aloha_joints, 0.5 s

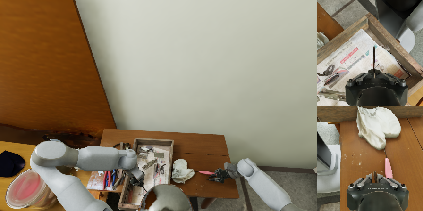R joints -22 9 -40 98 27 -7 -58, 356 -319 31, 6 52 -85, 99 -14 -2, 15. L joints 125 40 -66 -128 -30 14 47, 258 132 109, -15 -23 -96, -75 66 -4, 4. Camera -49 13 1200, 68 4 -74, 6 -100 0
[2.175, 0.706, -1.152, -2.234, -0.523, 0.249, 0.819, 0.04, -0.392, 0.160, -0.694, 1.708, 0.464, -0.120, -1.009, 0.15]

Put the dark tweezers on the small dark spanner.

[2.253, 0.787, -1.282, -2.190, -0.667, 0.322, 0.755, 0.00, -0.365, 0.139, -0.672, 1.713, 0.467, -0.112, -1.049, 0.14]
